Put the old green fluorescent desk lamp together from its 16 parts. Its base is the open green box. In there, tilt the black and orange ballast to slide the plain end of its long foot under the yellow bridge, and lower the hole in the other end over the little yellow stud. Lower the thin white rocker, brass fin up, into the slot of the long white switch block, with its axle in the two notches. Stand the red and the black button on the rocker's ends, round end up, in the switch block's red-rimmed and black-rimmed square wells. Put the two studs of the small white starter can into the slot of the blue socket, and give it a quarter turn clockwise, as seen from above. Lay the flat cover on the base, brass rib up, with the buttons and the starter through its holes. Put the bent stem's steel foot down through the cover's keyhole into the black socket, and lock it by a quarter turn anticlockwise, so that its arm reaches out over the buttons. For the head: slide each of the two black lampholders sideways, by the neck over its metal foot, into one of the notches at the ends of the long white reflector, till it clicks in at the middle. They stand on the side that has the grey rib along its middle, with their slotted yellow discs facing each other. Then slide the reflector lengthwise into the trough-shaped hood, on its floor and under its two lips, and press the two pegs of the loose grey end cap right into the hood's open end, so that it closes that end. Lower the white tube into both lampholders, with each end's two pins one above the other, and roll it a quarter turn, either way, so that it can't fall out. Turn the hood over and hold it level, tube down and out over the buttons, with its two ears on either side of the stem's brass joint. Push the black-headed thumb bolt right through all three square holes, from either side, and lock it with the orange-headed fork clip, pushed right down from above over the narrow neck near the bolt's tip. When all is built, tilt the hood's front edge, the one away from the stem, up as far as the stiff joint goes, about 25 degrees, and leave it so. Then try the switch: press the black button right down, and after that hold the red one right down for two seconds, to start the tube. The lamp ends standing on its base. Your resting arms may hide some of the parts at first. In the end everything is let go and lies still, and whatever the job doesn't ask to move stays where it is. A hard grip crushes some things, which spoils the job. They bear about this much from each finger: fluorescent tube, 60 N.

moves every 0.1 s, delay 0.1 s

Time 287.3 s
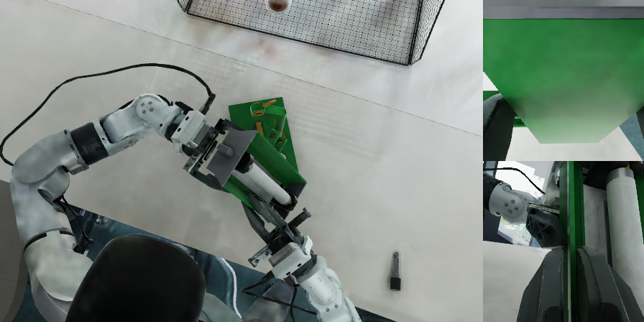C575 R502673283435468569576471558010e549680211 L504670292586500448449511415070e425668291

R503500494502497498500
R507499488503495497500
R509497484506492495500
R510495484508491494500
R510495484511489493500
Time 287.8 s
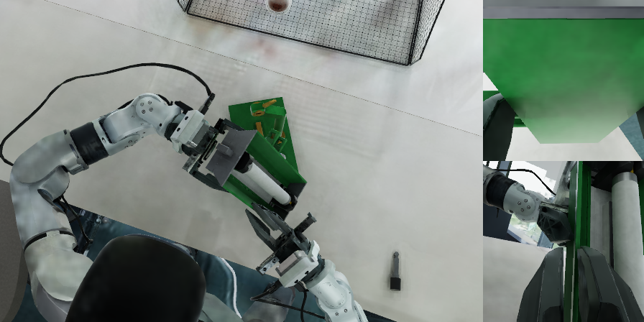C575 R504673279428469562569464563010e550678211 L504670292585500448448511415070e425668291

R510495484512487492500
R510496486513486491500
R509498486512486491500
R509498488511487491500 L497497493506504504490
R509499488511487491500 L492494486512509508490
